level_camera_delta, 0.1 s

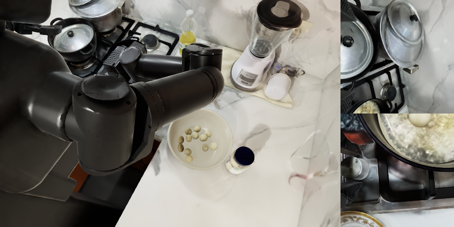R -191 831 519, -3 100 8, 87 7 -50, 45. L -461 618 711, 50 58 64, 77 2 -63, 103. Camera 870, -1 90 44, 100 1 0

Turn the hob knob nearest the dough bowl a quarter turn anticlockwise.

R499502499500500500491
